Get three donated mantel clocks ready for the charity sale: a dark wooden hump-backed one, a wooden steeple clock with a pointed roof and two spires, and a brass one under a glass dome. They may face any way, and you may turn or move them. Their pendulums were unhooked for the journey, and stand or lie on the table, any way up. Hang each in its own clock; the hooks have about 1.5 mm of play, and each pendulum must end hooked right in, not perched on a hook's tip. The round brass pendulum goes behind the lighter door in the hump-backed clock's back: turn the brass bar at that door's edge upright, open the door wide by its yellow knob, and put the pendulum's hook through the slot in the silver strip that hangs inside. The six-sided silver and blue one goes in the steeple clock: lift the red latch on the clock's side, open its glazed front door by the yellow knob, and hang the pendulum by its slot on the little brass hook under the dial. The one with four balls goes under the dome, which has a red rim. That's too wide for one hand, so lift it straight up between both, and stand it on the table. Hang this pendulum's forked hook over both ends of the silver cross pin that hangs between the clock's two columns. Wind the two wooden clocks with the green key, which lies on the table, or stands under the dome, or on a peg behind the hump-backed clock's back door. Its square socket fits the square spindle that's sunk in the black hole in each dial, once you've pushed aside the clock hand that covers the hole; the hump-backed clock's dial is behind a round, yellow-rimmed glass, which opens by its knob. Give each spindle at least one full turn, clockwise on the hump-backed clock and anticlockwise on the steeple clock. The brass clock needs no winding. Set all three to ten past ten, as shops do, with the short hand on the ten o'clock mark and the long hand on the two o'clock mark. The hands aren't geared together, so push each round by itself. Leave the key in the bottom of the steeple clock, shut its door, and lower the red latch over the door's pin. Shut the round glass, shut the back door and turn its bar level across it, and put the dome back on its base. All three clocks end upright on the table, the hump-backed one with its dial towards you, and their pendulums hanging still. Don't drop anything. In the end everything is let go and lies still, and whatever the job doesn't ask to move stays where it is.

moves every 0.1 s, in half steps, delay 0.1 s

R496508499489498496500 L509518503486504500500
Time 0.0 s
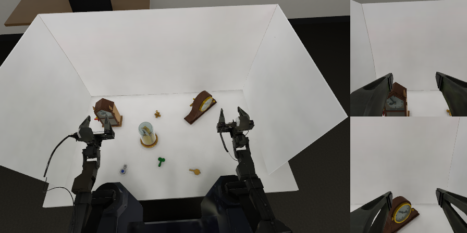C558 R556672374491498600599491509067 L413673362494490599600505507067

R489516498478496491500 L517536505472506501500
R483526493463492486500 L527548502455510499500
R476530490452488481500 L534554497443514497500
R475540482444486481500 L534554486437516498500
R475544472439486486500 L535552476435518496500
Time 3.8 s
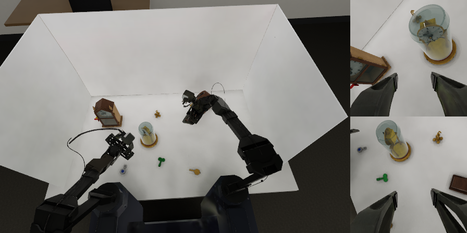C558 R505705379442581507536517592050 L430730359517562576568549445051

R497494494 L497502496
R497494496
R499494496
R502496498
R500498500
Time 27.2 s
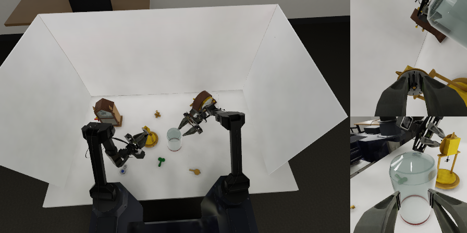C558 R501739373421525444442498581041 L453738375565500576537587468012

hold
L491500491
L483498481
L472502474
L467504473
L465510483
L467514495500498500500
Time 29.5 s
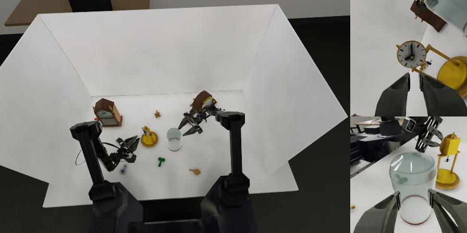C558 R501739373421525444442498581041 L440743372564501577537587468012

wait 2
L516490497497500496500
L534480495495500495500
L549470490495502493500
L556466485495504493500
L544476495497502494500
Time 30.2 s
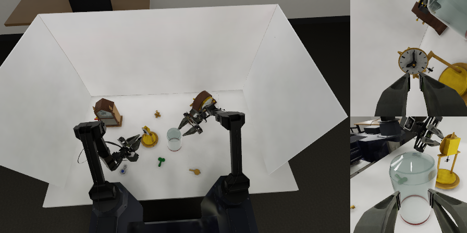C558 R501739373421525444442498581041 L445741372563501578539586467012

L531486505
L520494509
L514494512
L516494514
L516494512
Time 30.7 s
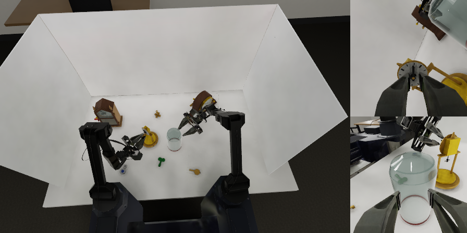C558 R501739373421525444442498581041 L450739373563501578540585466012

L518494511
L516492512
L516492510
L511492506
L509494503
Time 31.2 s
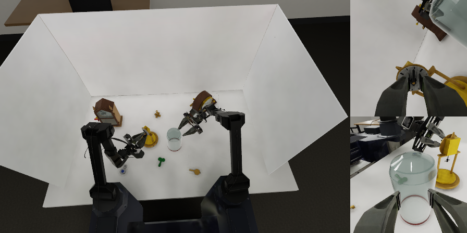C558 R501739374421525444442498581041 L452739375563502578540585465012

L508492501
L508492501
L506492501
L508492501
L506496499
L504496499
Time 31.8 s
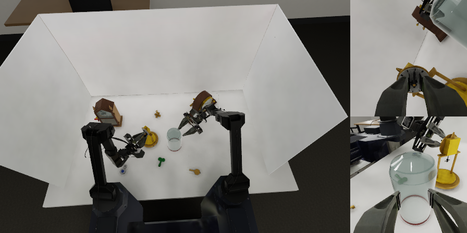C558 R501739374421525444442498581041 L452739375563501577541585466012

hold
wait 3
L504502499508500509495
L506502499515498520495
L506502499513500516500
L502502500505500507500
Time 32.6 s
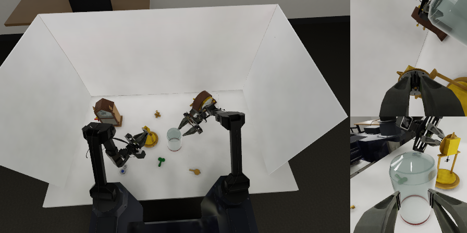C558 R501739374421525444442498581041 L453738375564500577536589470005

L498504500
L498504500
hold
L498504500
hold
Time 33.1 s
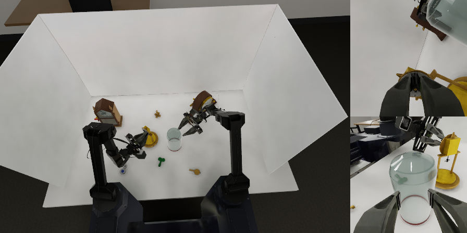C558 R501739374421525444442498581041 L454738375564500577534590472005

L500504500
L498504500
L498504500
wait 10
L500500500500500500507
L500500500500500500507
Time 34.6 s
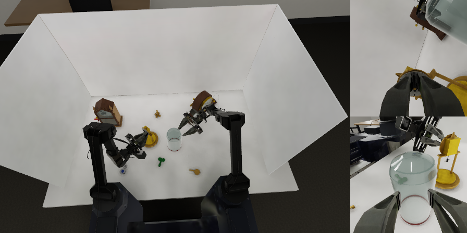C558 R501739374421525444442498581041 L453738375564501577534590472006

L500500500500500500505
hold
hold
hold
L490500489
L482500479
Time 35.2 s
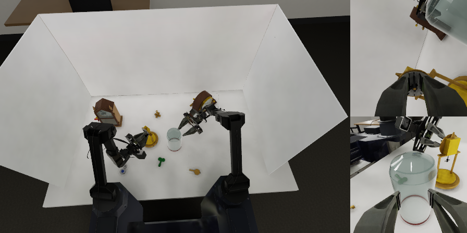C558 R501739374421525444442498581041 L453738375564501577533590472012

L473502472
L471504470
L467512481
L466514491
L471514497
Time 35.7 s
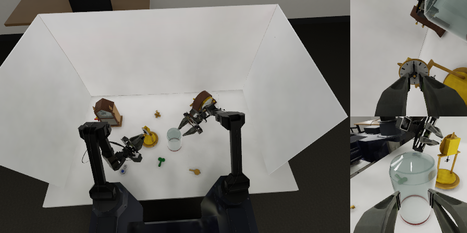C558 R501739374421525444442498581041 L447739372563500577533590473012

L484508499
L488508500
L490508500
L486510502
L484508503
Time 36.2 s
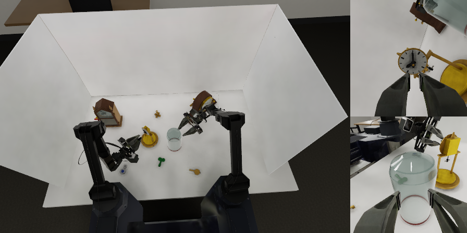C558 R501739374421525444442498581041 L443741372563500577534590472012

L486508502
L486508502
L490506502
L496504501
hold
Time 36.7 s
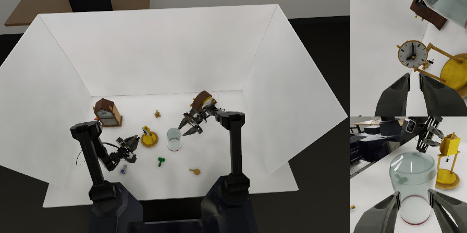C558 R501739374421525444442498581041 L440743372563500577534590472012

hold
hold
L507464505497506496500
L510426513495510493500
L511396516492512491500
L510392513489512492500
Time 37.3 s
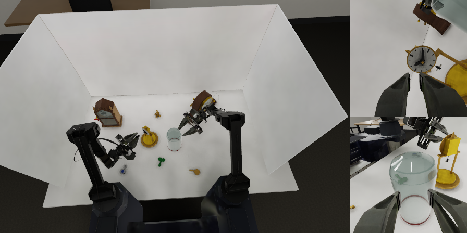C558 R501739374421525444442498581041 L441736374566500575536588468012

L508398515478510489500
L505402521472506488500
L500418549461502486507
L500434573454500481507
L505474605448502478508
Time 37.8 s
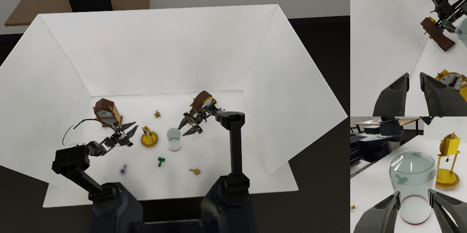C558 R501739374421525444442498581041 L443717380571509570544571446017

L512504626448504478505
L521546628452508479500
L524570622457510483500
L529586603465510483500
L531590588471510486500
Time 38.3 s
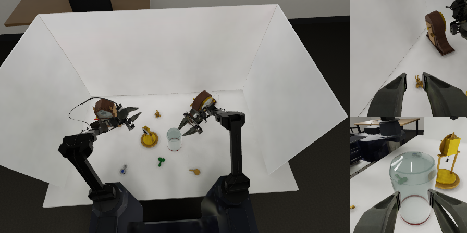C558 R501739374421525444442498581041 L445725403575523561552536422023

L532590570476510490500
L534588557478512489500
L530578546484510490500
L528570538487510492500
L527558530491508493500
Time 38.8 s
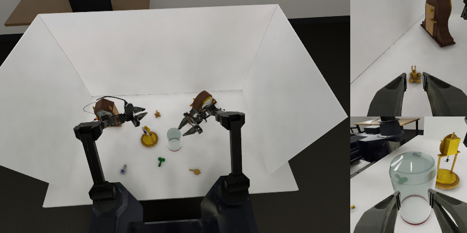C558 R501739374421525444442498581041 L450748415581529551549514414023

L524552524493506493500
L524542520495506495500
L521536517495506495500
L521532515495506497500
L520532513497506496500
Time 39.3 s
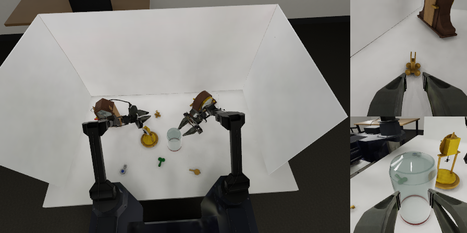C558 R501739374421525444442498581041 L453762418584530545546504411023

L518512513
L514494510
L512482510
L508482511
L508482511
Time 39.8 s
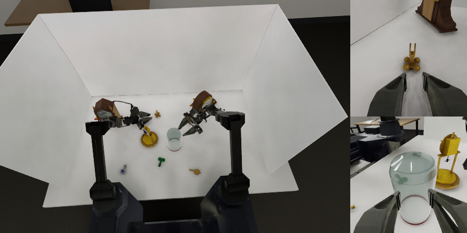C558 R501739374421525444442498581041 L454767418585531543544502410023

L510480511
L507484507
L505488505
L501488506
L501490506
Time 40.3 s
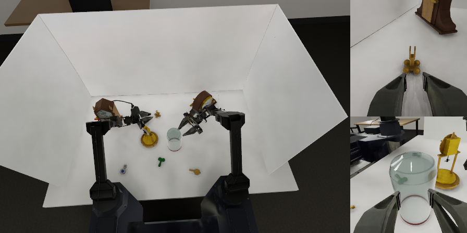C558 R501739374421525444442498581041 L455766419586530542544502410023

L501490504
L500490502
L500492502
L500496502
hold
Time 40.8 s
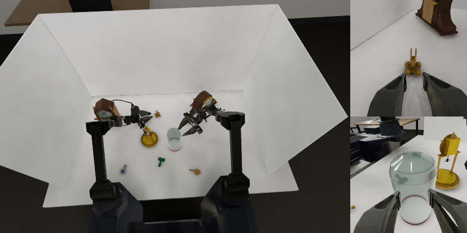C558 R501739374421525444442498581041 L455765419586529543544503410023

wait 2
L511500506494506513500
L524502512488512526500
L535504517487514532500
L535506515491514532500
L522506509496510523500
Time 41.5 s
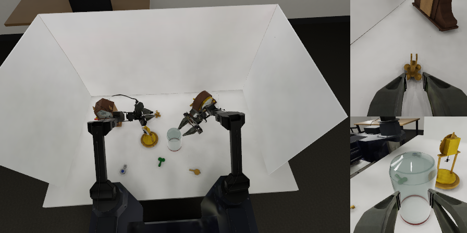C558 R501739374421525444442498581041 L459765421583543535538502408023

L514506510498506512500
L510508511499502508500
L510510511
L509516505
L511518502
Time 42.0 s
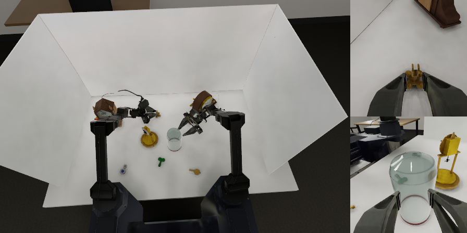C558 R501739374421525444442498581041 L463765423581550532535504406023

L511522502
L510528500
L510530500
L506530499
L502526498
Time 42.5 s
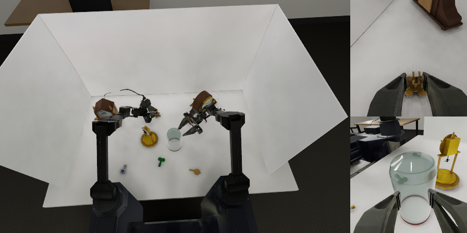C558 R501739374421525444442498581041 L465765425580550532534505406023

L499524496
L497522496
L497522496
L497518496
L500510498
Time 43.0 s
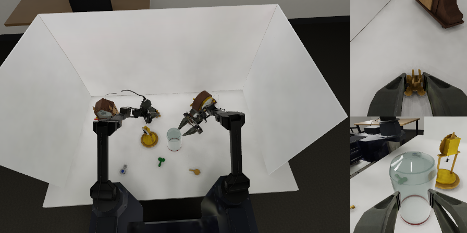C558 R501739374421525444442498581041 L465767424580551532534504406023

L500506498
hold
L498502500498500500477
L500500500500500500477
L500502498500502500489
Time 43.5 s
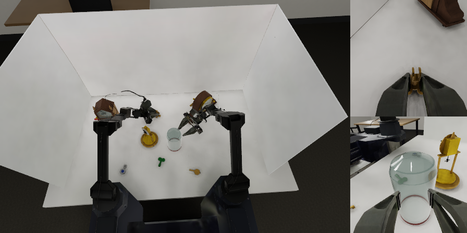C558 R501739374421525444442498581041 L465768424580551531535503406009

L500502498500502500492
L500500498500500500493
L500502498500500500492
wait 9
L500476498
L498450498
L490416487
L481384481506500501493
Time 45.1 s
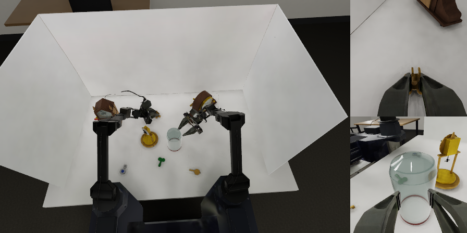C558 R501739374421525444442498581041 L465767422580552530534501406008

L469366473511498502493
L456366467511496504493
L447364462515492504493
L447362458519488503493
L442358453527482504493
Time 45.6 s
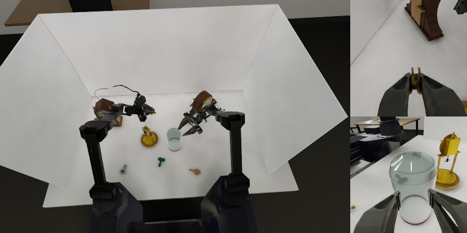C558 R501739374421525444442498581041 L459743414578552534535507407008

L439360451531478505493
L427366451537468506493
L417372453544460507493
L403398453544448509493
L391426455540440512493
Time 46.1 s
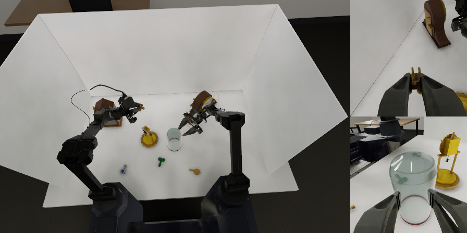C558 R501739374421525444442498581041 L445715403566544561551534421008

L385490454522436513493
L387538452508436511493
L419592448488450504493
L449620448477462498493
L488632449472480488493
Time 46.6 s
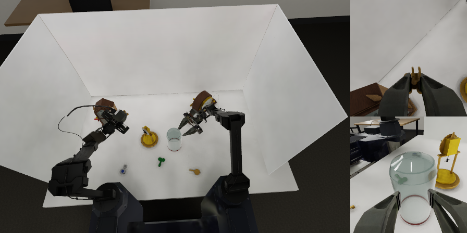C558 R501739374421525444442498581041 L425719392531541586572549451008

L514642447469492483493
L544632444472504476493
L559624440473508472493
L571606436476512467493
L578592431478516465493
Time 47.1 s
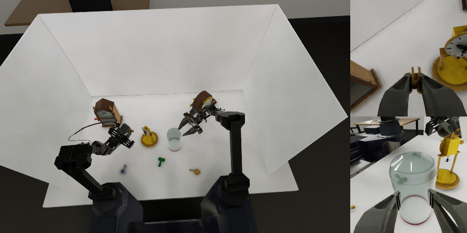C558 R501739374421525444442498581041 L430746379535553577579528445008

L573568436480516465493
L565554437480514467493
L542534459486508478493
L522518476492504489493
L510510486495502495493
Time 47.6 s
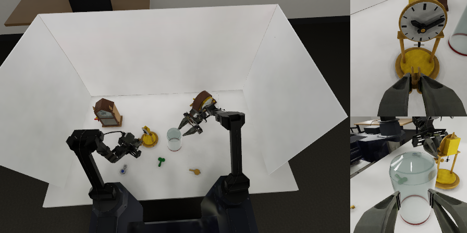C558 R501739374421525444442498581041 L443758369552551568577506436008

L506508489
L504508489
L504508489
L503506493
L501504496
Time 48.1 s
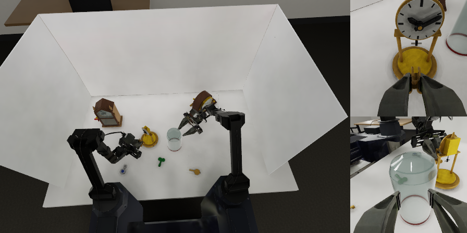C558 R501739374421525444442498581041 L444758368553552567577504436008

hold
hold
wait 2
L512502512
L524504524496500503493
L524502524
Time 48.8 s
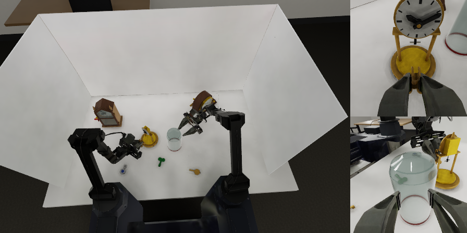C558 R501739374421525444442498581041 L445759368553552566577502436008

L523498527
L517496530
L517496532500500502493
L517496528
L510494523
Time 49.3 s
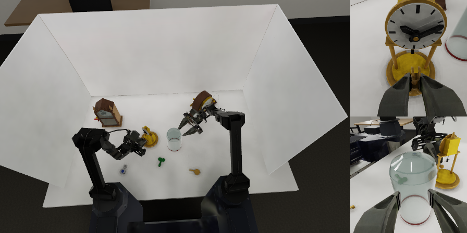C558 R501739374421525444442498581041 L449760371553555564577501436008

L509494519
L509492521
L512494522
L509494521
L507494519
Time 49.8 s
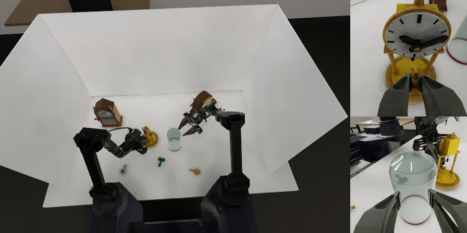C558 R501739374421525444442498581041 L451760374553555564576501435008

L505494515
L505494515
L504494513
L504494513
L502496510
